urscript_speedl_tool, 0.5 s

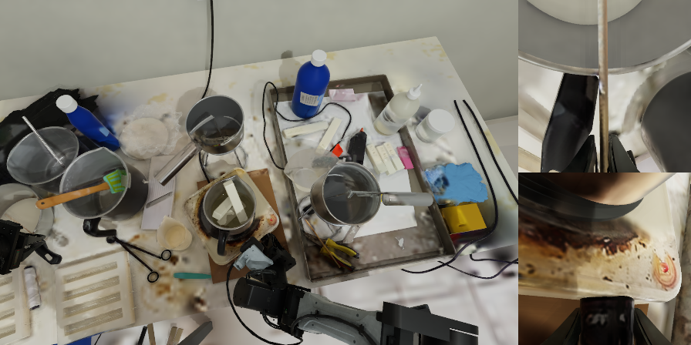R 32 767 98, -11 56 82, 67 -57 48, 32. L -520 685 92, 15 94 30, 24 -33 91, 10. Camera 794, 1 93 36, 100 -1 0

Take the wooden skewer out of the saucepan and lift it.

speedl(in_tool([0.000, 0.000, 0.000, 0.00, 0.00, 0.00]), a=5) # right
rq_move(179) # right
speedl(in_tool([0.001, 0.000, 0.000, 0.00, 0.00, 0.00]), a=5) # left
rq_move(255) # left
